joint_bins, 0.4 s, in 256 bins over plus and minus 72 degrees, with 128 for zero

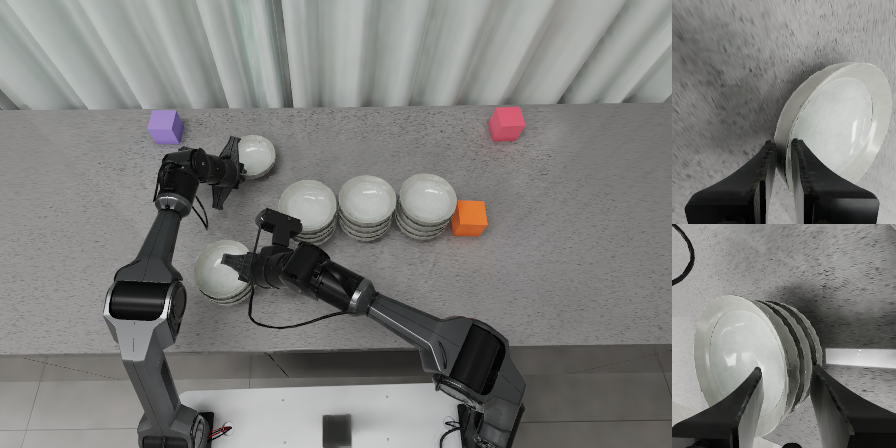R joints 60 110 -101 0 49 67, 277 154 99, 31 49 -81, -7 -84 -54, 31. L joints -5 119 -105 -15 50 -70, 529 207 46, 49 -21 -85, 79 -32 53, 10. Camera 0 5 850, 44 -2 -90, -3 -100 0

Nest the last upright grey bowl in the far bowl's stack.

130 94 155 127 125 101 81 126 105 141 133 138 121 0
